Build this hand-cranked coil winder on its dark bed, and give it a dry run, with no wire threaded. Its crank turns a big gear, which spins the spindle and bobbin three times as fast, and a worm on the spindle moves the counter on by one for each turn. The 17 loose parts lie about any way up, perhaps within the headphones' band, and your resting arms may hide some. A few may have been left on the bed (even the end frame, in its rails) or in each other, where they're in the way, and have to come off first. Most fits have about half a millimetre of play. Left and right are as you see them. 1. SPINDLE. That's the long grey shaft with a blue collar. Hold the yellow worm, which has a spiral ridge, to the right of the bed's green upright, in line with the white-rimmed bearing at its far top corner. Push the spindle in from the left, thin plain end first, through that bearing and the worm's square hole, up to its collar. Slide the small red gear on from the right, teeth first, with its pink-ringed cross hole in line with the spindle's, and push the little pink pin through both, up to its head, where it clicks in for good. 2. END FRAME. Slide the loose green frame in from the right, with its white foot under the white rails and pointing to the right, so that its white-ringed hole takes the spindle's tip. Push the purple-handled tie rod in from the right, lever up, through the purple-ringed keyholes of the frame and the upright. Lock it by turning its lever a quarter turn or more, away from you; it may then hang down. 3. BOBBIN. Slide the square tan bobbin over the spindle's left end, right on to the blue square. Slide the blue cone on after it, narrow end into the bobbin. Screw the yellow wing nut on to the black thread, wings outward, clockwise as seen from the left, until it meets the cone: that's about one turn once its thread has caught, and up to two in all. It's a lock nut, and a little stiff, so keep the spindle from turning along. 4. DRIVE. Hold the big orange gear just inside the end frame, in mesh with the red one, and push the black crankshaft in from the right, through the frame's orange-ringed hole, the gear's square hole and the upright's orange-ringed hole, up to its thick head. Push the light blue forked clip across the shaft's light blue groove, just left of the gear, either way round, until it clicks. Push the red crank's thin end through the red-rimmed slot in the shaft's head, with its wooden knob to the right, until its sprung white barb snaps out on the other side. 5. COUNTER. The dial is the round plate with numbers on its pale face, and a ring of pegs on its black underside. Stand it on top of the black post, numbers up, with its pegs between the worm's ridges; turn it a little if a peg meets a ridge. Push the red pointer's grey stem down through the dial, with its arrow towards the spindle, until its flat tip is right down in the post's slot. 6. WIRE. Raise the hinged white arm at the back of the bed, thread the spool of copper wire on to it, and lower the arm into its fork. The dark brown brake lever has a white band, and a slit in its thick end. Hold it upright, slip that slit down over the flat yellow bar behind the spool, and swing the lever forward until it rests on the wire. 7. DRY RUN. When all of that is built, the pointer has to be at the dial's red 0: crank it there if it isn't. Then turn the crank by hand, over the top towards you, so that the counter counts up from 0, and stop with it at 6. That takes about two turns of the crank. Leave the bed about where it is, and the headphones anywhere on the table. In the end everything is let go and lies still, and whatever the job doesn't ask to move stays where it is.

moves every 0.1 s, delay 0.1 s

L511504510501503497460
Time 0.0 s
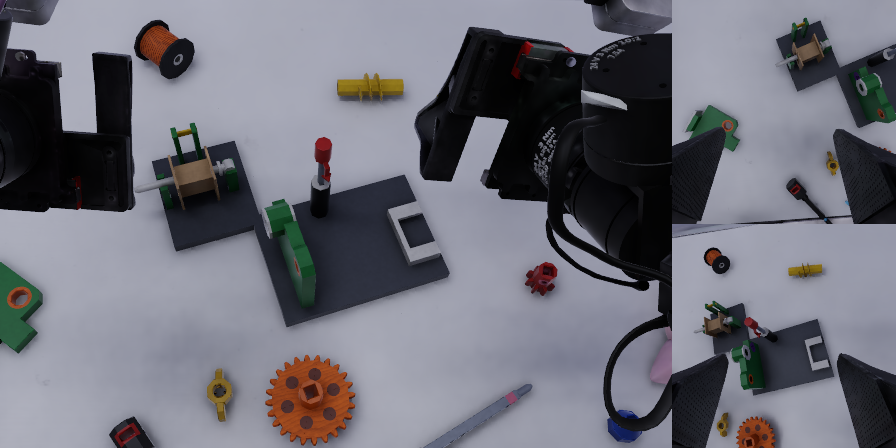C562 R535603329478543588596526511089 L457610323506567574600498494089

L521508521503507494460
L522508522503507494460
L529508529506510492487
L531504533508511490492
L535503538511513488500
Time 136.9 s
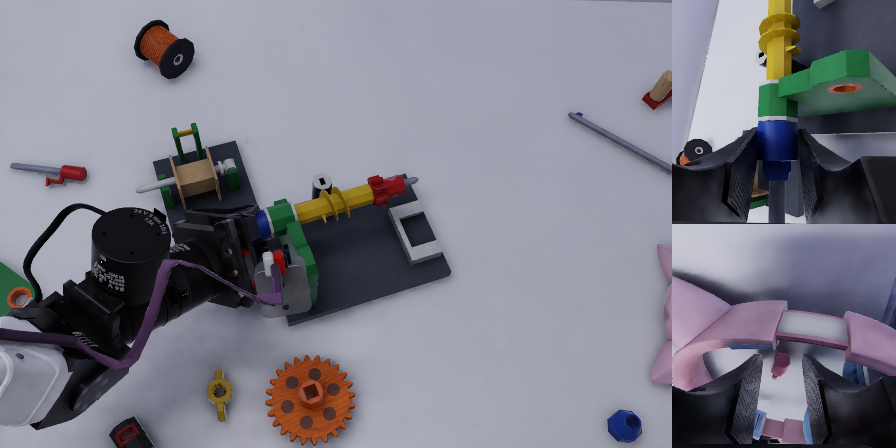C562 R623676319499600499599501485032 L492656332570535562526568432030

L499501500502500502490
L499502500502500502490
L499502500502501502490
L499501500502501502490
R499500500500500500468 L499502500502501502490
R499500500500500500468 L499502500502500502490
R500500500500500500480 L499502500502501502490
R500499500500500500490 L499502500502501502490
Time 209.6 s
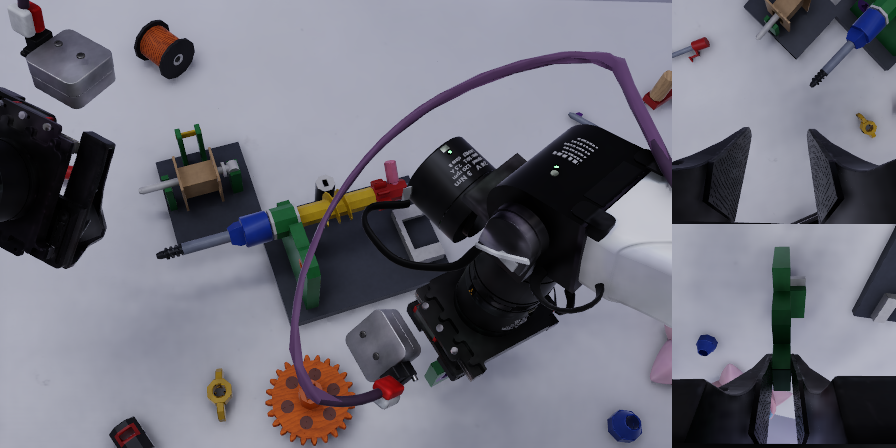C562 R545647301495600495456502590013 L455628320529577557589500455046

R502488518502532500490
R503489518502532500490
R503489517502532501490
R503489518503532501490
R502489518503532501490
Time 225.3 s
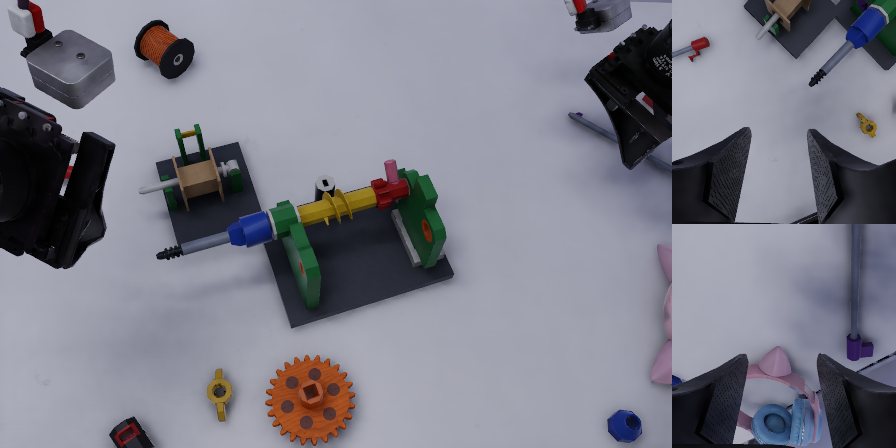C562 R597654358489599504575505566056 L455628320529577557589500455046

R531521511503491506500
R537520511505489506500
R530517510504491505500
R532517509505491505500
R529517509505491505500
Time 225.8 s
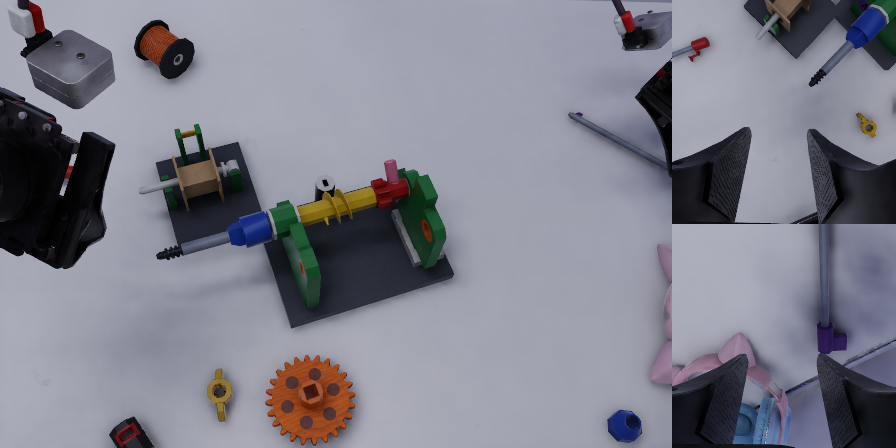C562 R611658357487599504570506571056 L455628320529577557589500455046

R529517509506491506500
R527517508505492506500
R522515508505494505500
R516513509505495505500
R511512509505495505500
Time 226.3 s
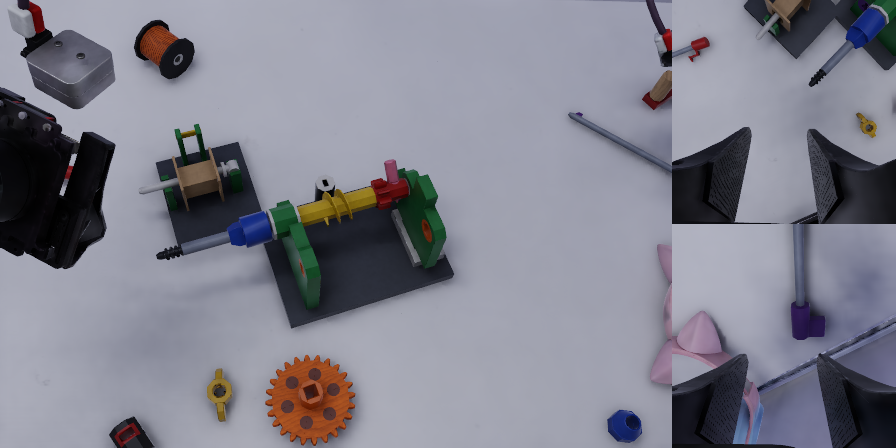C562 R621661357485599506565505576056 L455628320529577557589500455046

R509513509504495505500
R510513507503496505500
R510514507503497505500
R509513507503498505500
R509512506503498505500
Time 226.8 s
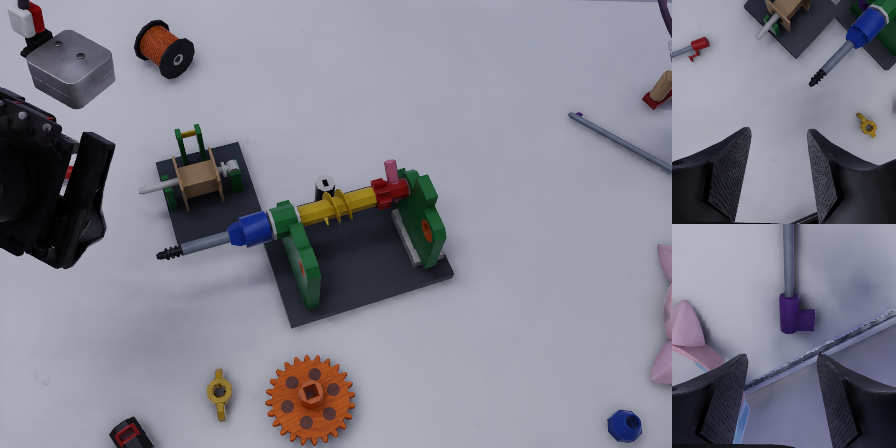C562 R625662357483598507561504579056 L455628320529577557589500455046

R507511507503498504500
R505511508503498504500
R503510508503499504500
R501510509503499504500
R501510508503500504500
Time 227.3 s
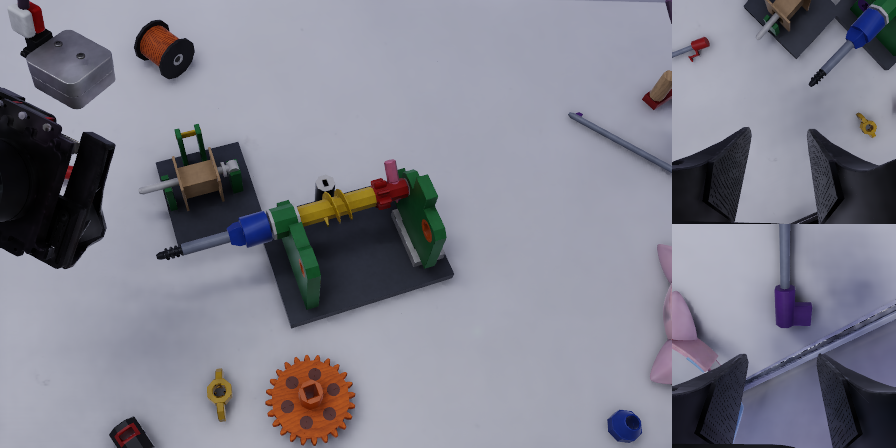C562 R627662356483598508560504580056 L455628320529577557589500455046

R501510508503500504500
R500510507502500505500
R500509506502500504500
R500507504501500503500
R499502503
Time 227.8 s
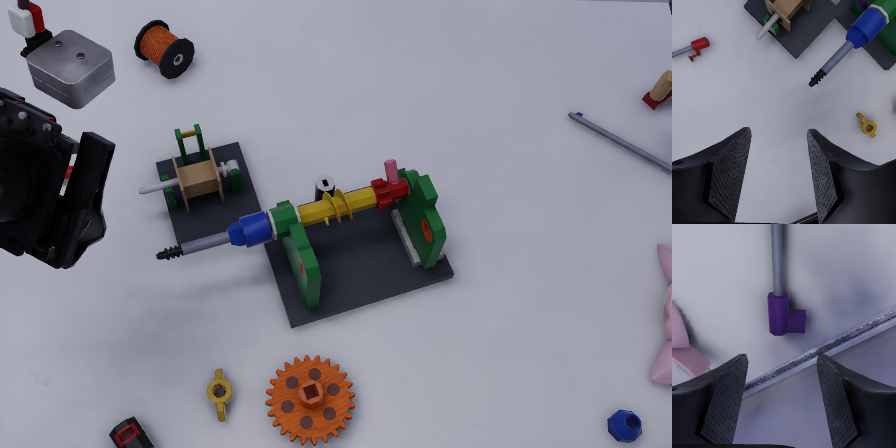C562 R628665358480598509560504580056 L455628320529577557589500455046

R499498502
R499498501
hold
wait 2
R499508500501500499494
R499515501502500499494
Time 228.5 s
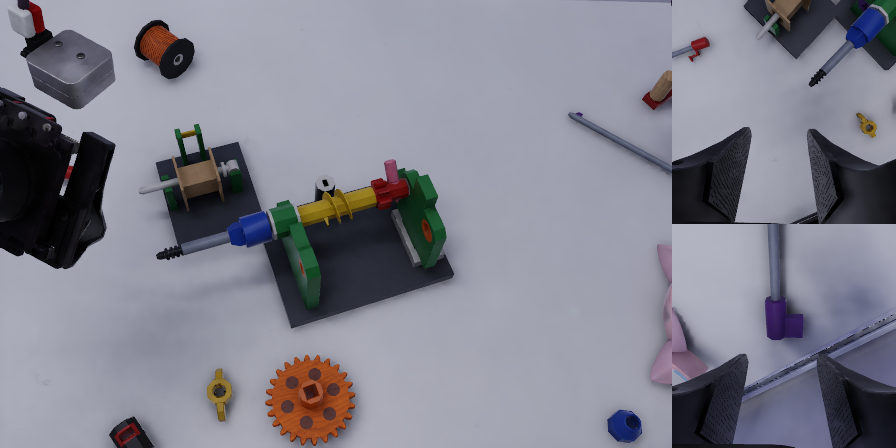C562 R628665358479597511560504580055 L455628320529577557589500455046

R498517500
R498513500
R498507503504500498500
R498507503503500498500
R497505501503501499500
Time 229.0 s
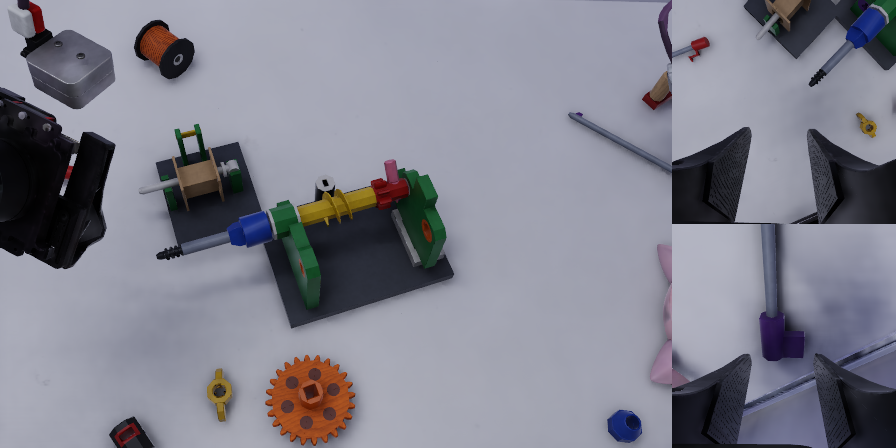C562 R628673358479597511559504580050 L455628320529577557589500455046

R498499504504501498500
R497500502503501499500
R496500502
R496501501
R496500501
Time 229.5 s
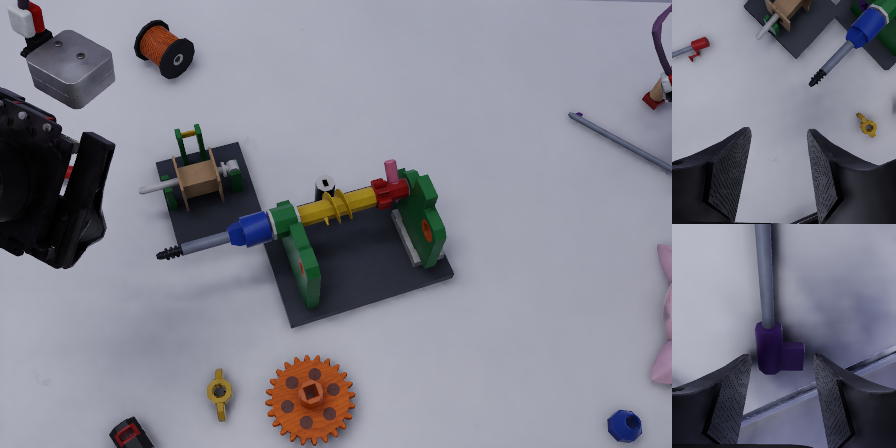C562 R628676359480597512560502580050 L455628320529577557589500455046

R496500500
R496500500
R496500499
R496500499
R496500499
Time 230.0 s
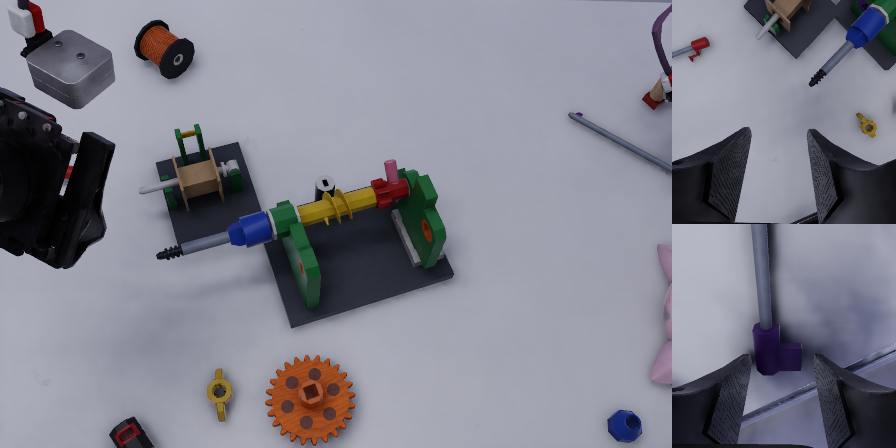C562 R628676359481597514560501580050 L455628320529577557589500455046

R496500499
R496500499
R497500499
R497500499
R497500499
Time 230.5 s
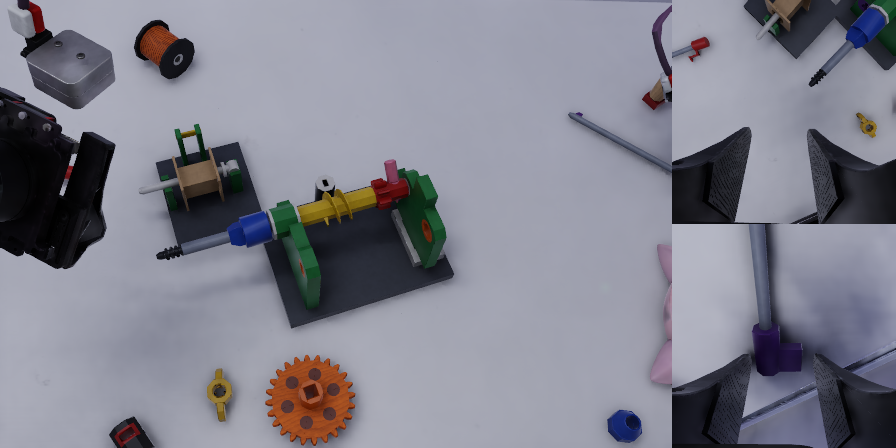C562 R628676359481597515561500579050 L455628320529577557589500455046

R497500499
R497500499
R497500499
hold
R500500498
R501500498499500500460
R501500498499500500460
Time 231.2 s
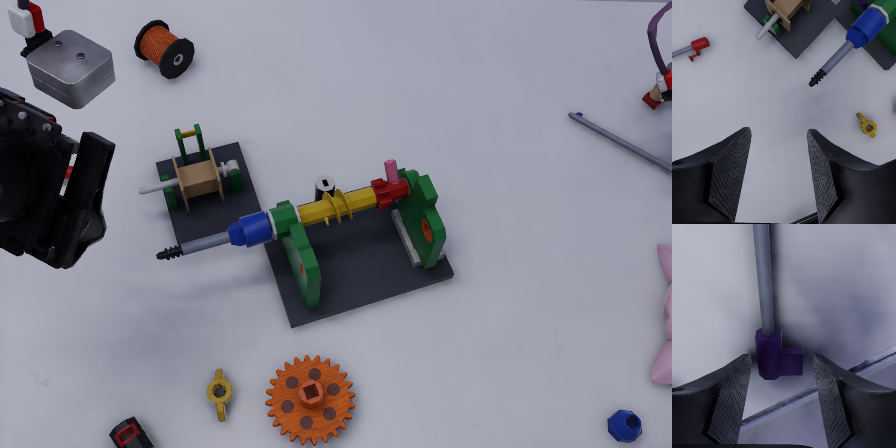C562 R627676359481597514560500580044 L455628320529577557589500455046

R502500499500500500462
R502500499500500500467
R502500500500500500467
R502500500500500500467
hold
R502500501
R502500501
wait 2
R500485501
R500471501
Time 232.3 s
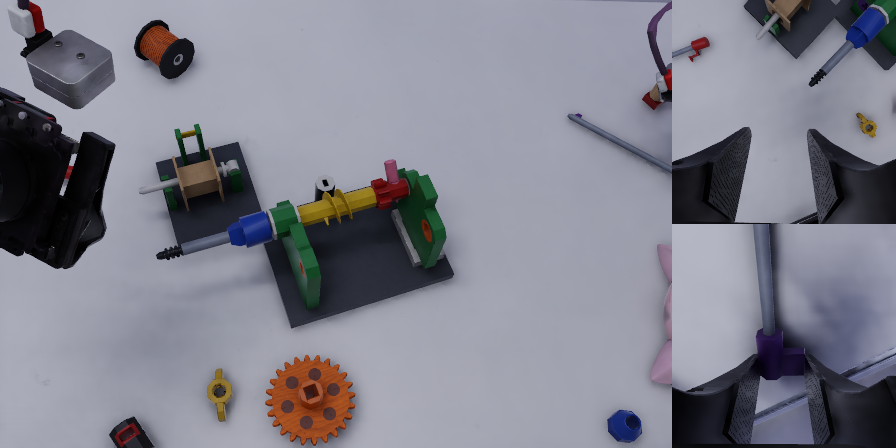C562 R627676359481597514560501580033 L455628320529577557589500455046

R488463507504498498490
R478460512508496496490
R471464512509494496490
R463462514512493495490
R462461517515493494490
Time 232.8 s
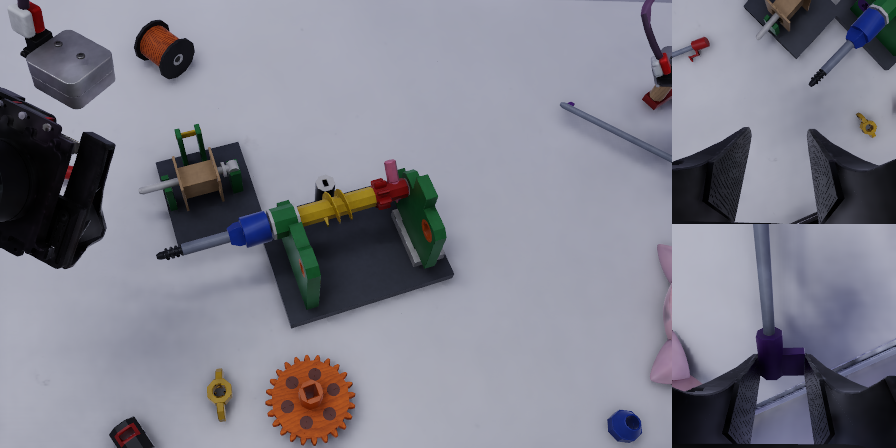C562 R621668360480597514556499583033 L455628320529577557589500455046

R462464517517493494490
R462465517518493494490
R462466517519493494490
R462467517520494495490
R462467514520494495490
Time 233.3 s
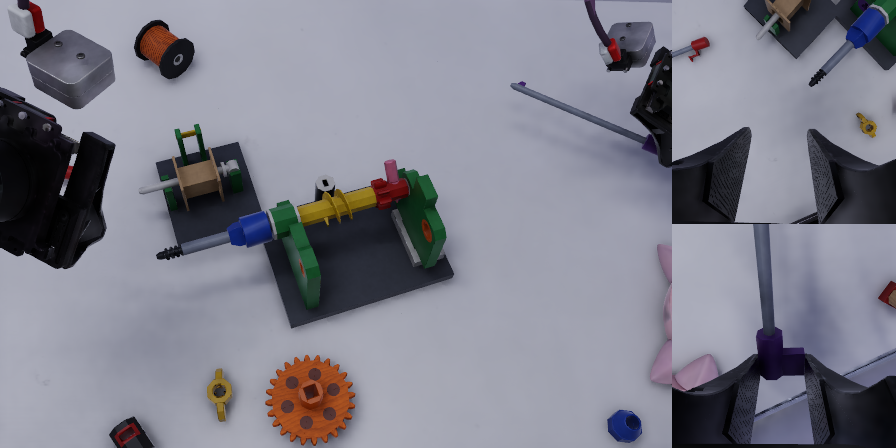C562 R604658362482595525546486588033 L455628320529577557589500455046

R462466513521494496490
R462466512521494496490
R462466510521495497490
R462466508522495498490
R462467505522495498490
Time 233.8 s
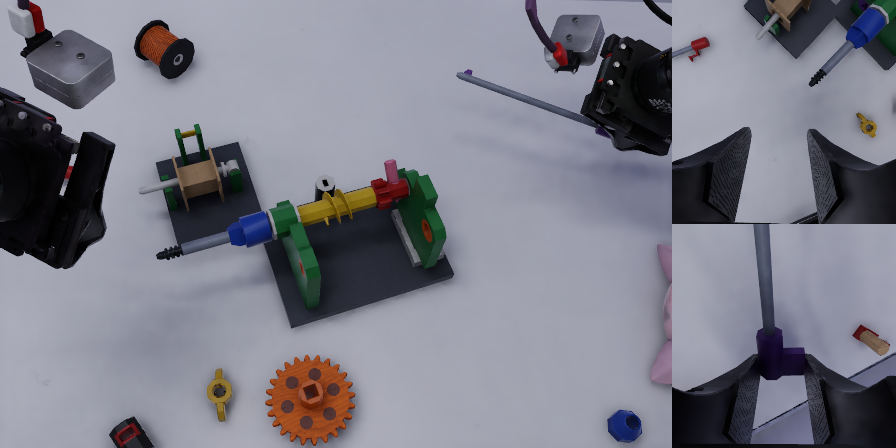C562 R587651362480590538536471589033 L455628320529577557589500455046

R463467502522495499490
R463466501522495500490
R463467501523495500490
R464468498523495501490
R464469496523495502490
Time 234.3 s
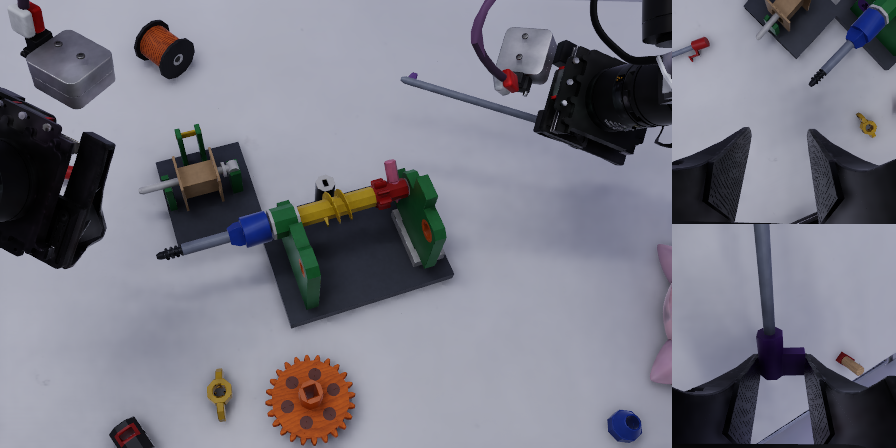C562 R571644357473583550526457586033 L455628320529577557589500455046

R464468494523495503490
R465468492524495504490 L509497502497501497484
R465468490524495505490 L517493504495503494484
R466469489523495506490 L525489506492504491489
R468470487523496508490 L534484508491506487500
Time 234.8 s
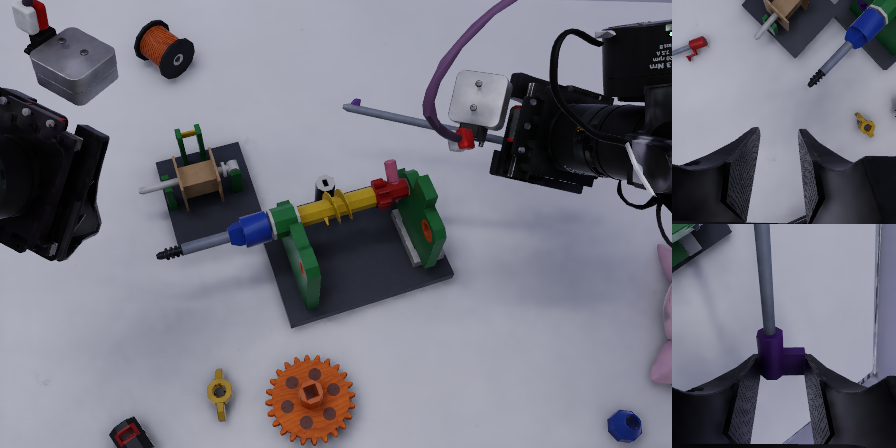C562 R556638348463572559518443580033 L456628321530578555589498455031

R469470486523496509490 L539482505489507485500
R471472484523496509490 L541483502488508485500
R472471482523495510490 L543483499486508484500
R472471481523495512490 L544484498485508484500
R476472482521496512490 L542485496485508484500
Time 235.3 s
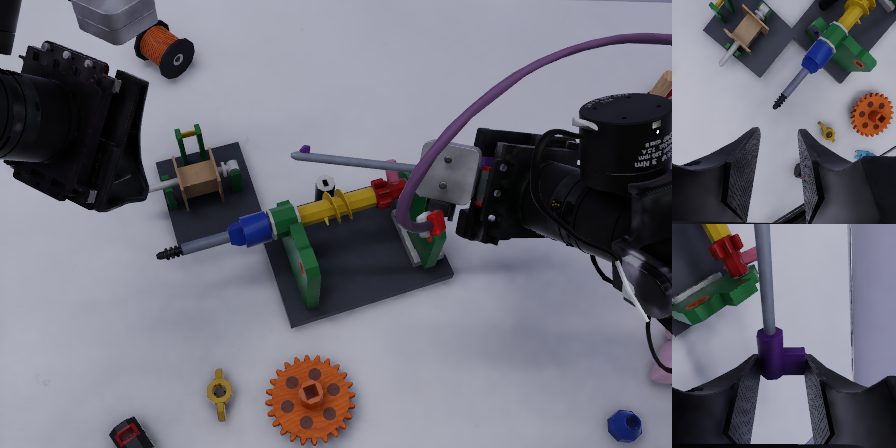C562 R543635336451558565513431572033 L467623326543578545585481451031

R478473482521496513490 L546485495483508483500
R479474481520496514490 L549485494480509482500
R486477490516499512490 L553486494478510481500
R492477500513501509490 L554488493476510480500
R497477510511504507490 L553491490474510480500
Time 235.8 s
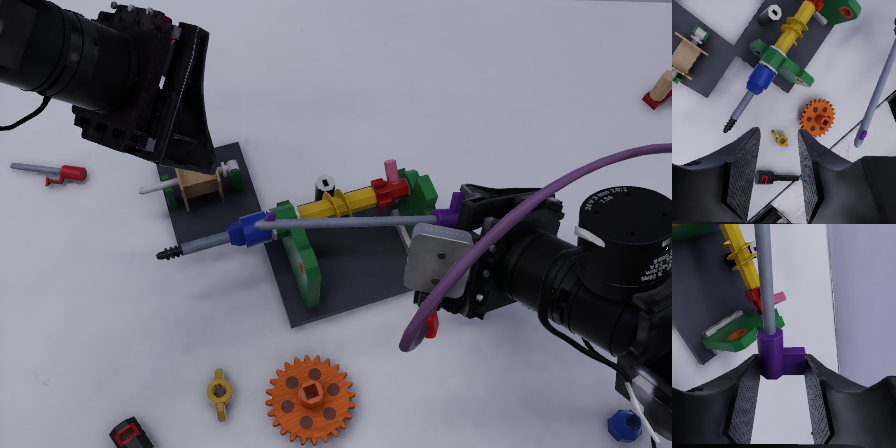C562 R535632325438543566513423563033 L483619329559576527576458450031

R500482511509504506490 L552492488474509480500
R500484509508504505490 L551493488474509481500
R501486509507504504490 L549494487473509481500
R501487508506504504490 L547494487473509481500
R500488506505503503490 L546495487472509481500
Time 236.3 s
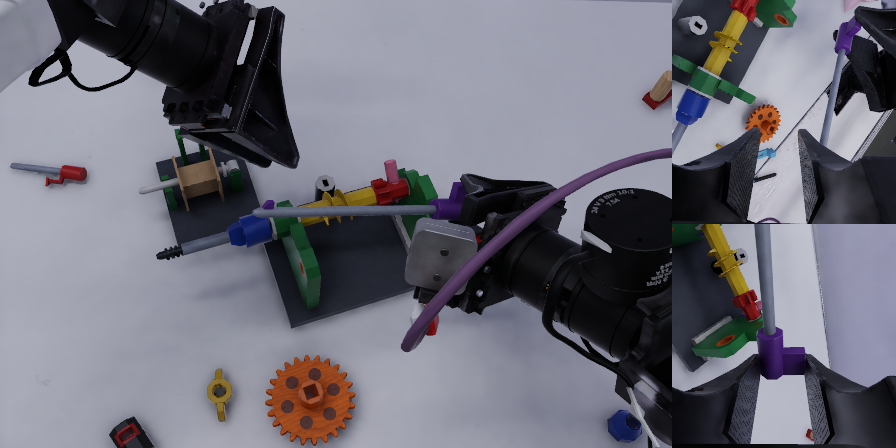C562 R535630327438539568516421559033 L499620330574567502562433460031

R499491504504502503490 L542495485473509483500
R499494502503501502490 L538494485475508484500
R499497500 L532493485478507486500
L522490486484506489500
L519489489489505491500
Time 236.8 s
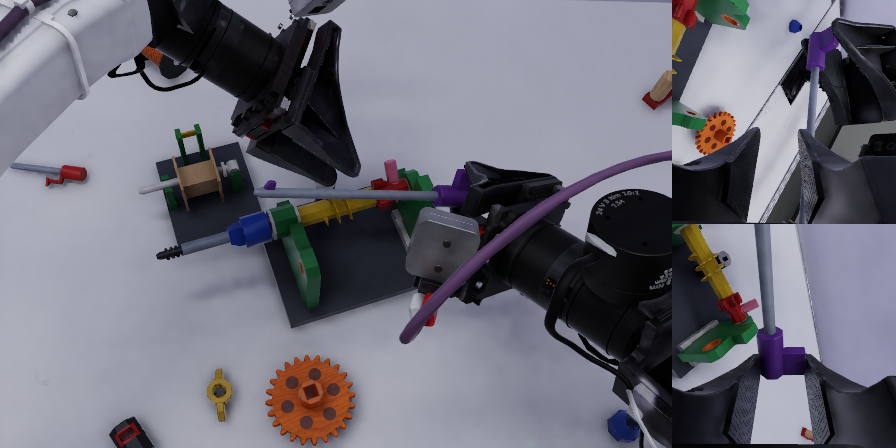C562 R535627328439534572520419555033 L512623329582554481550417477031

L517489490493504493500
L517492489494504494500
L517495490495503494500
L516497492495503494500
L515499492495503495500
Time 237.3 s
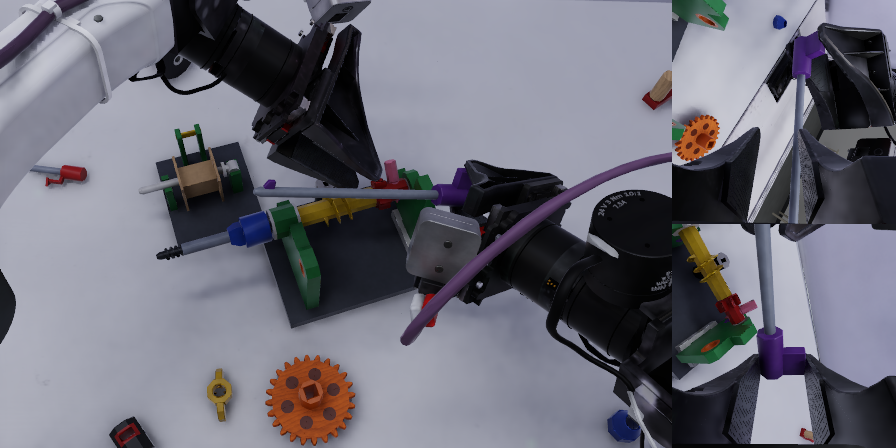C562 R535627328439533572520419555033 L516622327583550478547414480031

L514501491494503495500
L511502491494503496500
L509502491494503496500
L507500492495503497500
L506500493495503497500
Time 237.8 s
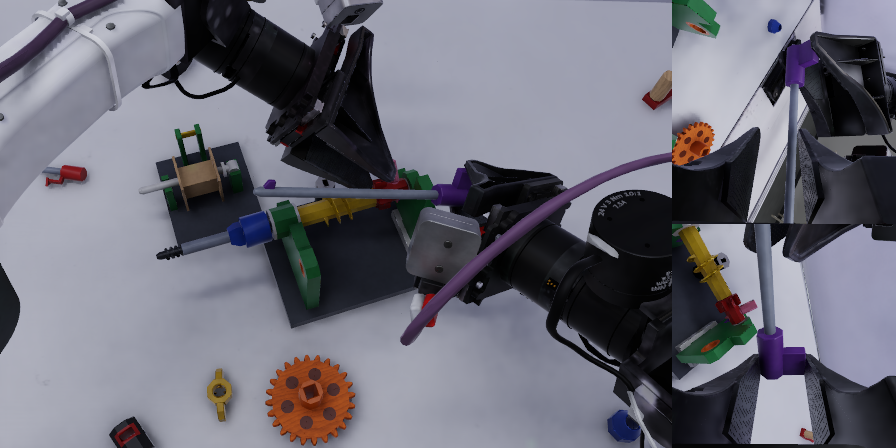C562 R535627328439533572520419555033 L519622327584549478545413481031

L505500492495504497500
L505500492495504497500
L505500493496503497500
L503498494497502498500
L501496496
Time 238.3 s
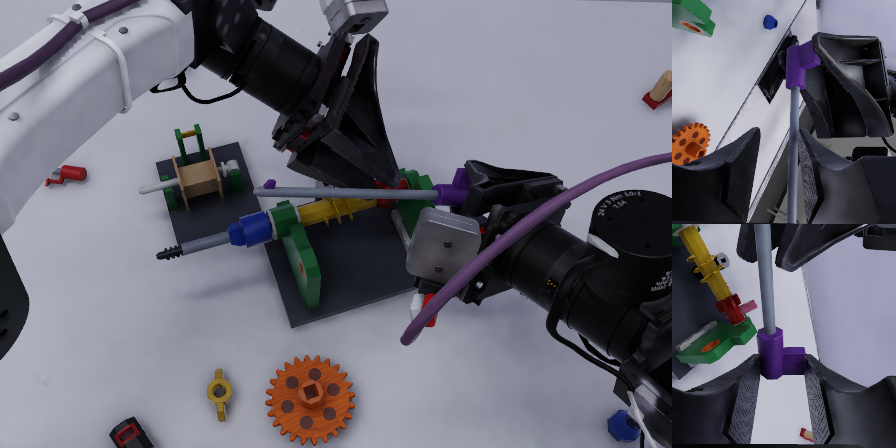C562 R535627328439533572520419555033 L520623326585546474543412483031

L499497498
L499498499
hold
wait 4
L506501498500501500494
L511502496500502499494
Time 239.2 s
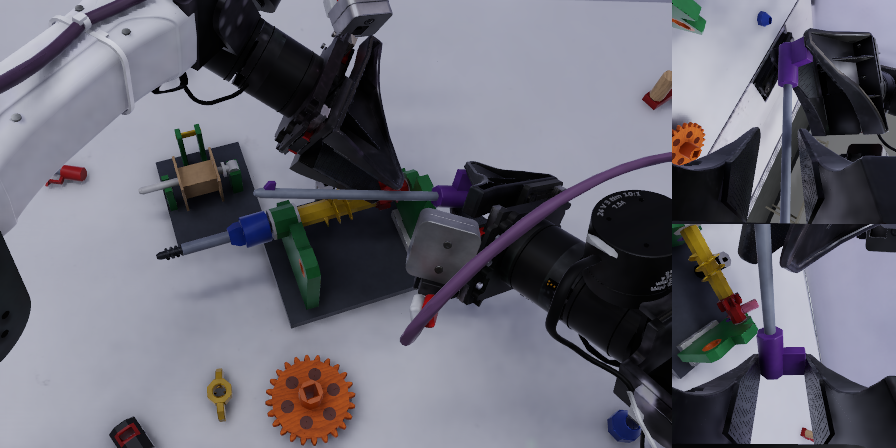C562 R535627328439534572520419555033 L521623325585545473542411484030

L512502496500502499495
L514503496
L514504499501502499500
L514505501
L512506502
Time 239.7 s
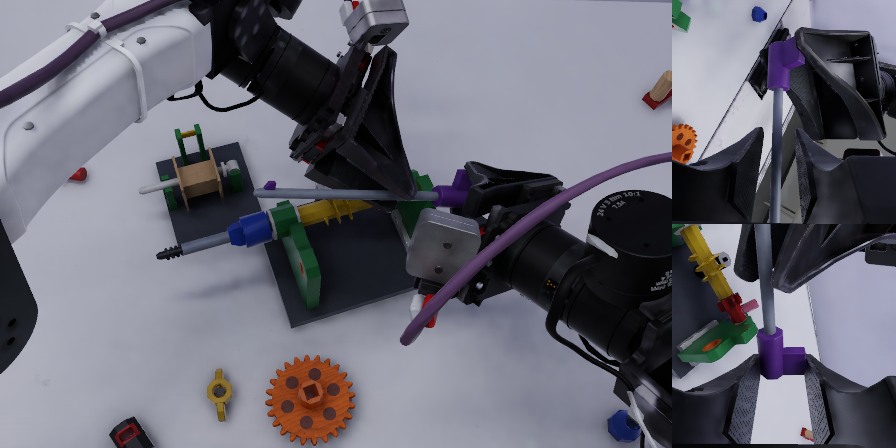C562 R535627328439534572520419555033 L524622322584545470542411484025

L512506503
L512506503
L513507503502501498500
L511508503
L509509504
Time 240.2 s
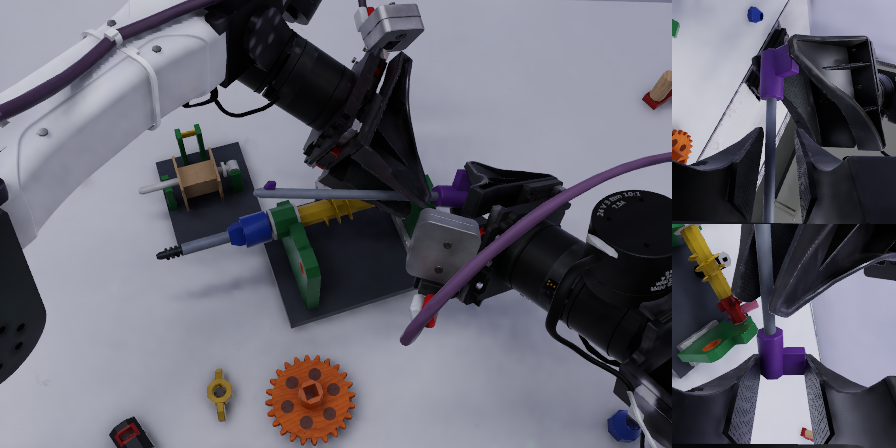C562 R535627328439534572520419555033 L527622321584544469541410484025

L506509505
L505508505
L504507504
L504506504
L504506504
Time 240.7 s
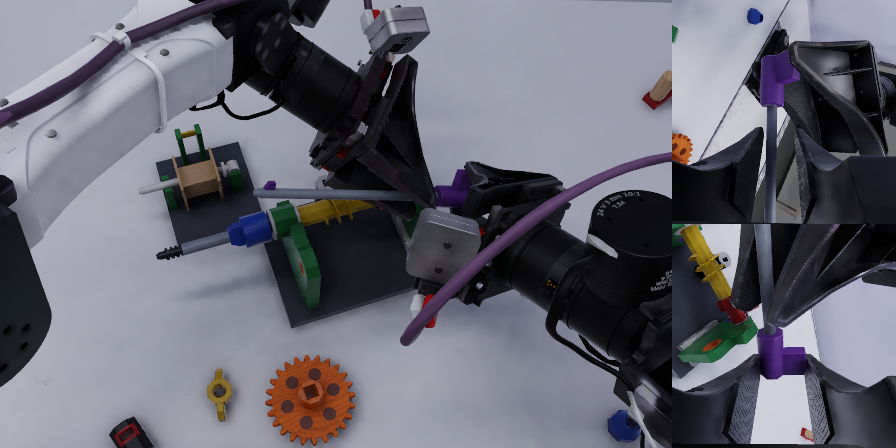C562 R535627328439534572520419555033 L528623321584544469541410484025

L503505502
L502502501
hold
L500497500
L500498500
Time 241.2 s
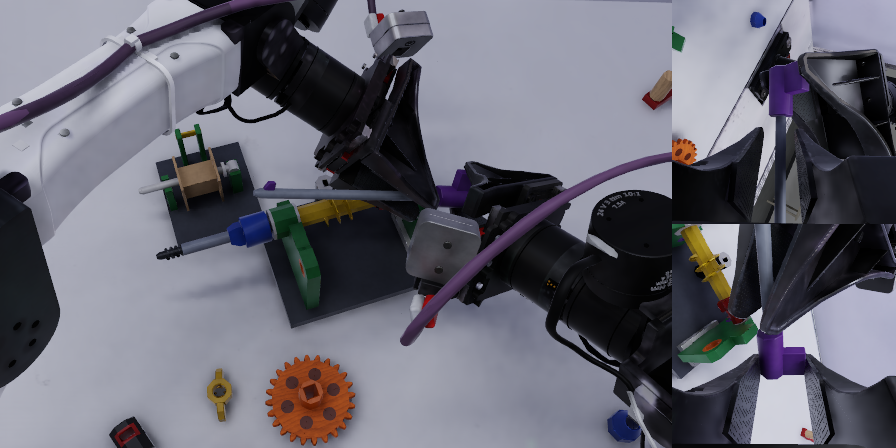C562 R535627328439534572520419555033 L529625322585544469540410483025

L499498500
L500498500
L500498500
L500498500
L500498500
L500498500
L500498500
L500498500
L500498500
L500498500
L500498500
L500498500
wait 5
L499499499500500500475
L499499500500500500475
L499500500500500500485
L499500500500500501493
L499500500500500501493
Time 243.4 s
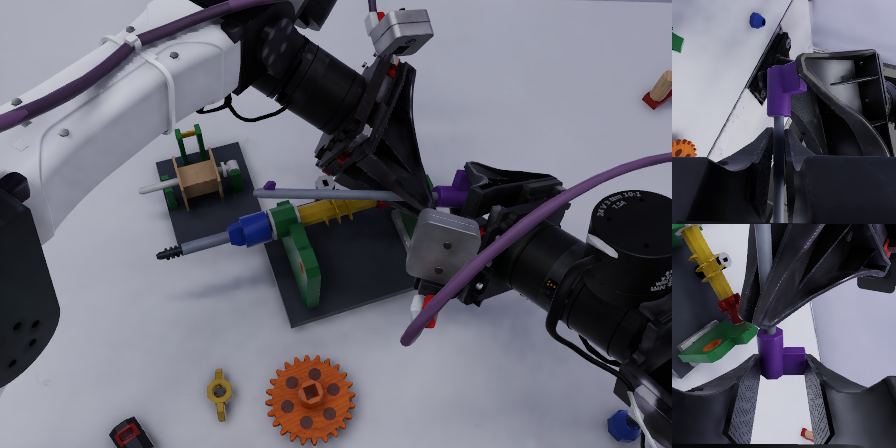C562 R535627328439534572520419555033 L529625322585544469540410483008

L499500500500500500493
L499500500
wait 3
R500501501499500499517
R500501501500500500517
R500501501500500500517
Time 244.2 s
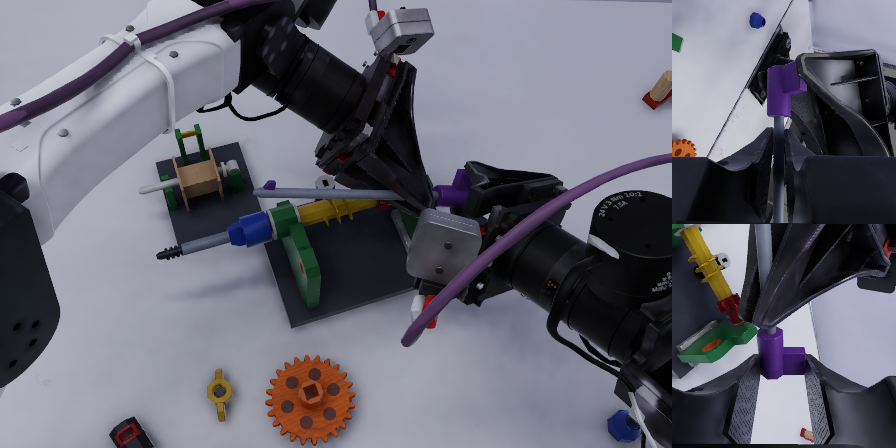C562 R535627328439534572520419555040 L529625322584544469540410483008

hold
hold
hold
hold
hold
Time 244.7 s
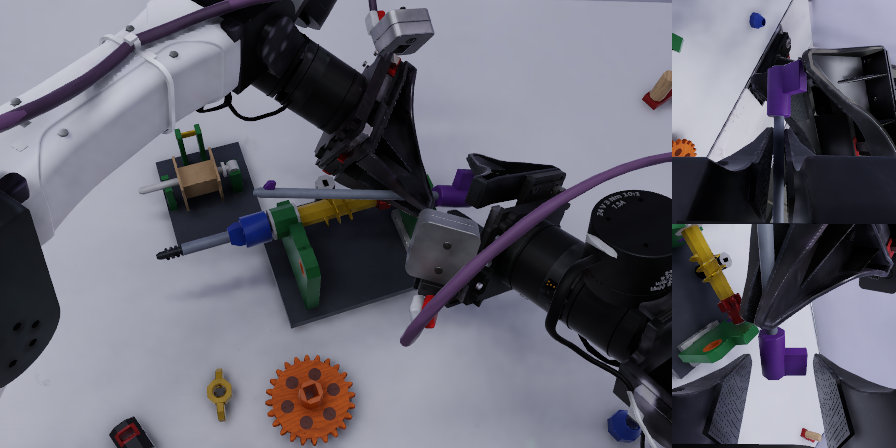C562 R535627328439534571520419555049 L529625322584544469540410483008

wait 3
R507495492 L506510501507498502493
R515492483 L512520504515497504493
R521489476 L517526508522495505493
R524486473 L522524514529493505493
R521491485493504502500 L523522519532490505493
R517508494483508502500 L523516525535488503493
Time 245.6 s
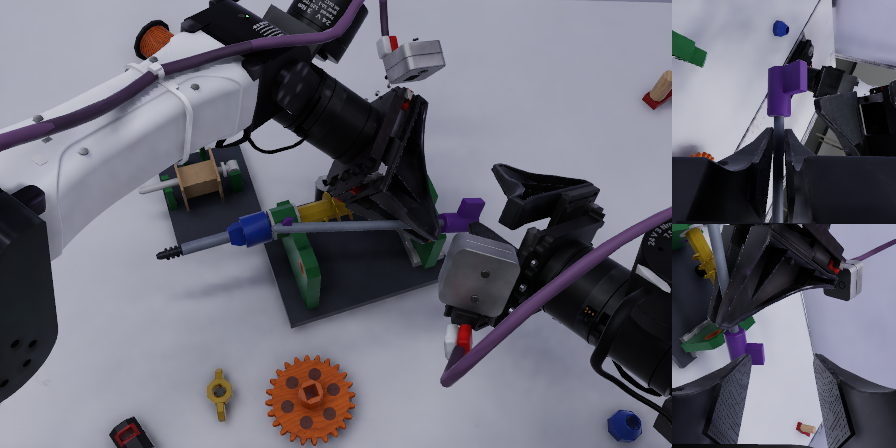C562 R539621321437529572522417552050 L532635320582552475545415473008

R513516501475511504500 L523508529536486501493
R512514503473514507500 L523501531536485499493
R514505502474516509500 L523494533536484497493
R514502501475518510500 L522490533535483495493
R515498500476519511500 L521485533535481493493
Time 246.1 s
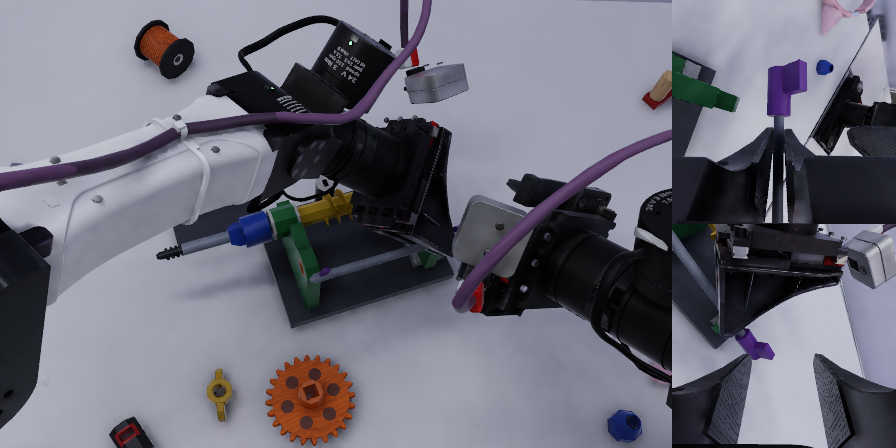C562 R543627322444545569532434568050 L538645323580560500553429453008

R514501500476520511500 L519480532534480492493
R516503499476521510500 L517472531534479490493
R516502498476521509500 L516465531533478488493
R517500498477522509500 L512458529532477485493
R517499498477523509500 L509453527531476483493
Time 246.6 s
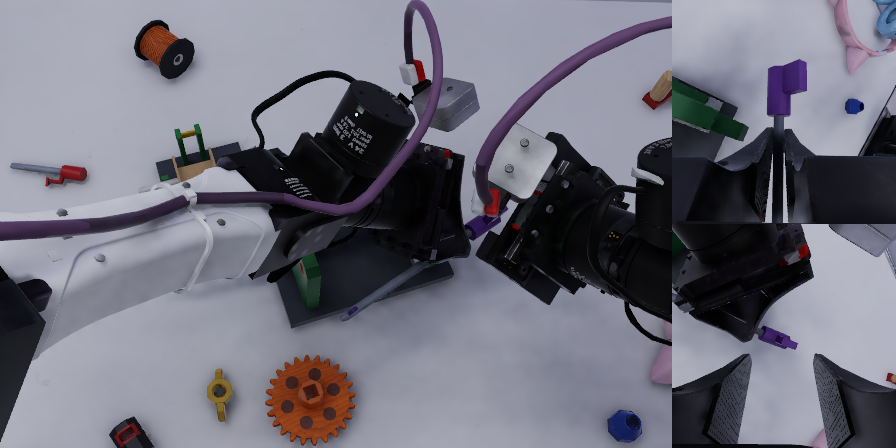C562 R546629323451557566552459575050 L542648325579554529559445441008

R517499496478524509500 L504449524529475482493
R517499495478524508500 L501445522528474480493
R517498495478525508500 L496441519527473478493
R517497495479525507500 L491438516525472476493
R516496495479526507500 L485437513523472474493
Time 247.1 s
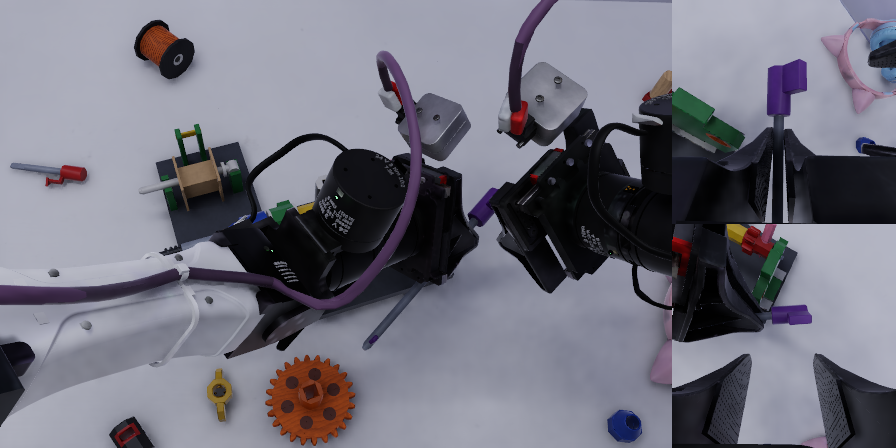C562 R550629323459568560572484567050 L542643326576535555565454439008

R516497493480525506500 L481436511521473473493
R510490496482526506491 L484442512517478477493
R504484498483527505491 L489449514512483481493
R499479501484528505493 L493457514509488485493
R496477502485529505500 L494465512506490487493
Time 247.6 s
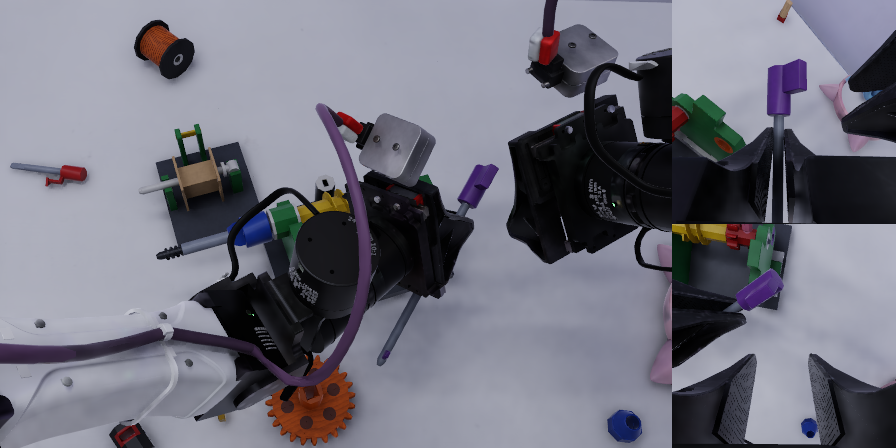C562 R551627324468577555588503547042 L539635326569514572568454443008

R494479500485529504500 L495470510505492489493
R493480498485530503500 L496472509504492490493
R494481499487531502500 L496475507504494491493
R494482499487531502500 L498481505503495493493
R495483499489532501500 L499487503502498496493
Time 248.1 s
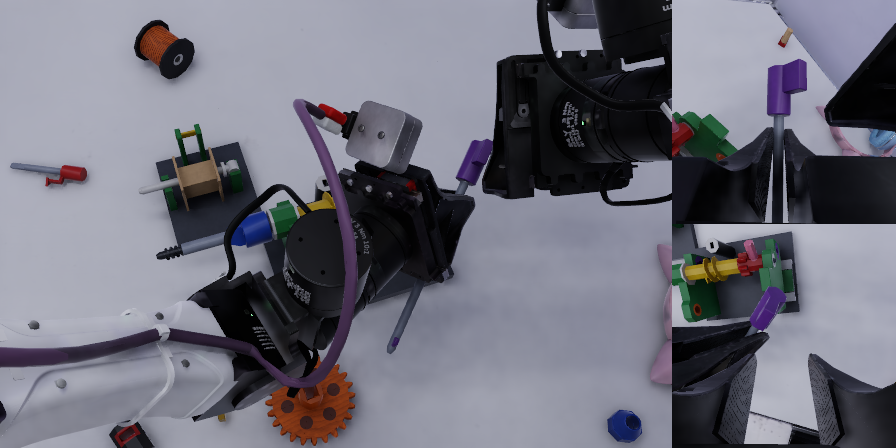C562 R545620328477583551597516518041 L538629328565506576568451446008

R496483500489533501500 L501495501
R496486500491532500500
R498488499492530499500 L502501499
R502491497494526498500 L502501499
R506496497496519497500 L502501499
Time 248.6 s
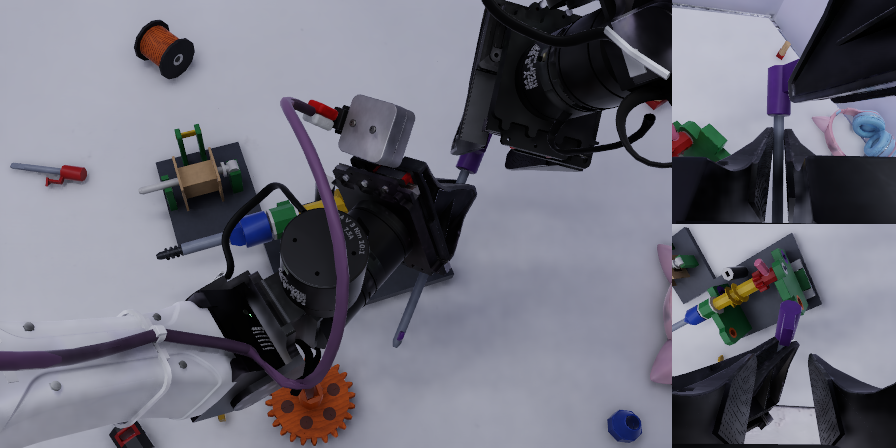C562 R538615331488587547597521486041 L537626329563503578568450446008

R509500497497514496500
R510502499498509496500
R508504501499507496500
R508504502499506496500
R508505502500505496500
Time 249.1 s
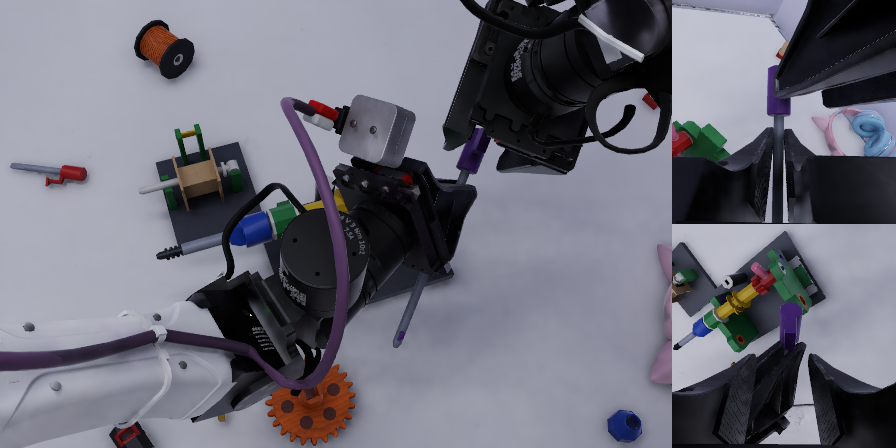C562 R538617332493589545594521474041 L537626329563503577568450446008

R508504502500505496500
R508503501500504495500
R509502500500504495500
R509502500500504495500
R509502499500503495500
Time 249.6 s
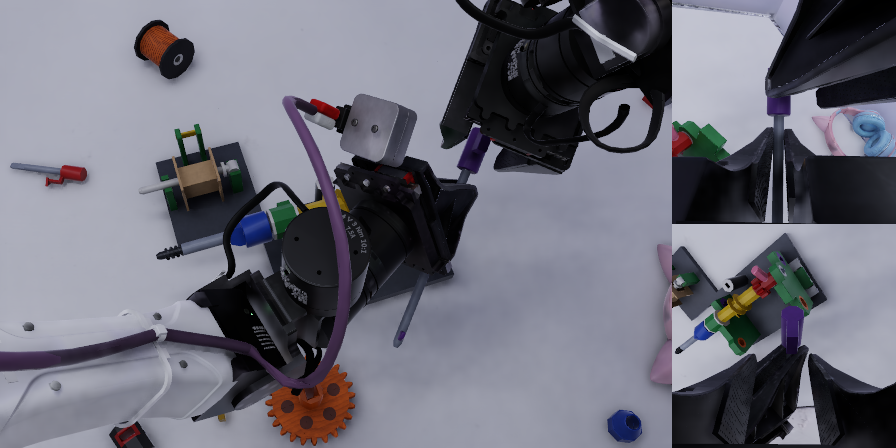C562 R538617332493589545594521472041 L538626329563503577568450446008

R509502499500503495500
R508501498499503496500
R506502498499502497500
R504502497
R502501497
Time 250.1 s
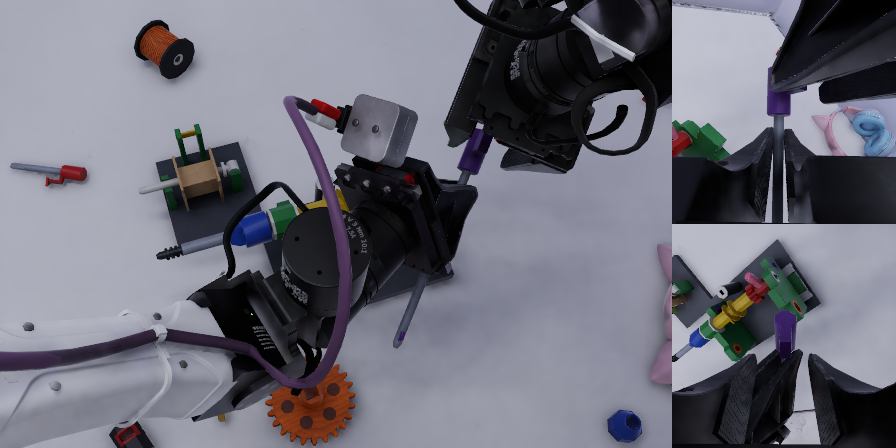C562 R539617333497589546594519470041 L538626329563503577568450446008

R501500497
R500500498
hold
hold
hold
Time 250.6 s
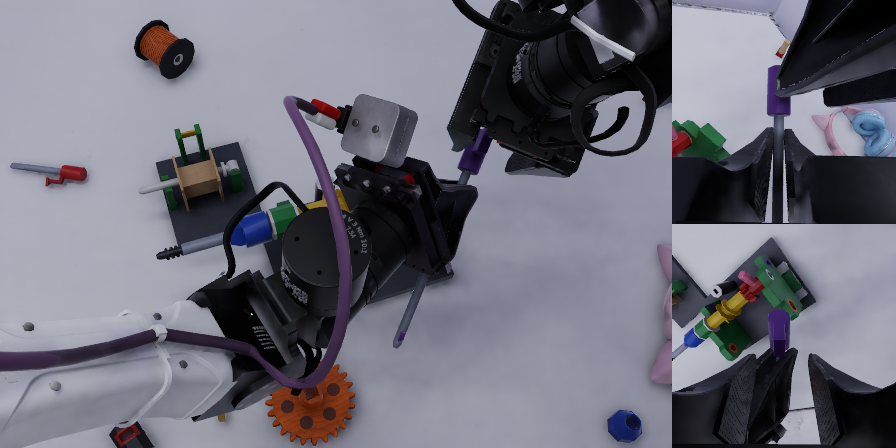C562 R540618332499589545594517469041 L538626329563503577568450446008

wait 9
R498505505500500502494
R497511508500500503494
R497512509500500503495
R498515510
R499515510499500502500
R500515510
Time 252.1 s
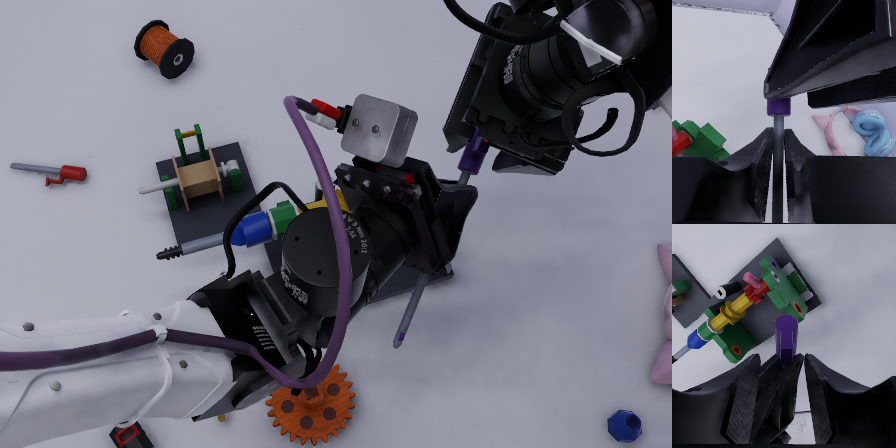C562 R539620333497589545593519470035 L538626329563503577568450446008

R502513509
R503513508
R503513508
R504514508
R504513508
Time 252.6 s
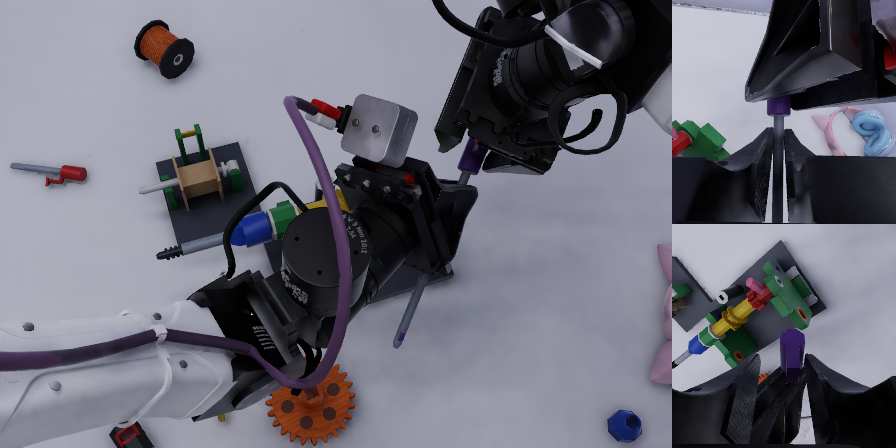C562 R538623335496589545593520470035 L538626329563503577568450446008

R504511507
R504508505
R505507504
R505506503
R505506503
